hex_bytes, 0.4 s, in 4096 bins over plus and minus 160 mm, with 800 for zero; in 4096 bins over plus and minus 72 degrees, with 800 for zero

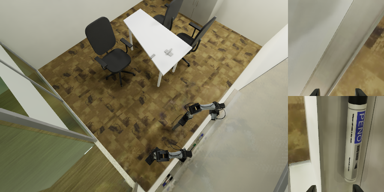R 415 1675 -52, 15 94 -30, 71 -31 -63, 28. L 836 1573 417, 33 88 -33, -90 40 18, 27. Camera 1735, 0 92 40, 100 0 0

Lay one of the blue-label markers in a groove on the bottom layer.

85284D7FC7E082F80FB5E7FE8037FB7FF8007FFB83
